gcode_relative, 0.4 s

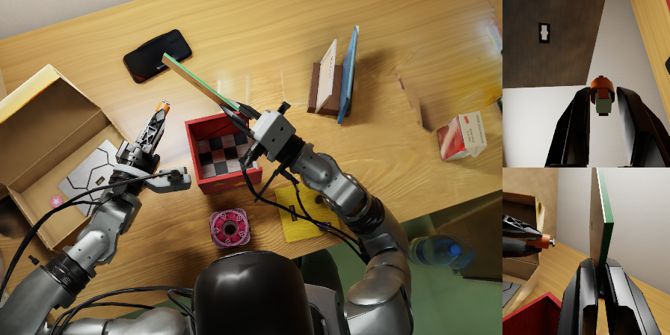R 335 9 223, 70 71 5, 70 -70 13, 4. L 342 119 198, 85 -51 -13, -3 19 -98, 17. Camera 97 10 942, 19 -3 -98, -15 -99 0

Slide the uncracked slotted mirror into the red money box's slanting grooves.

T1 G91 G1 X0.0 Y0.0 Z0.0 A0.0 B0.0 C0.0 S0.0
T2 G91 G1 X-1.2 Y-4.9 Z5.1 A0.2 B-3.0 C-2.0 S0.0
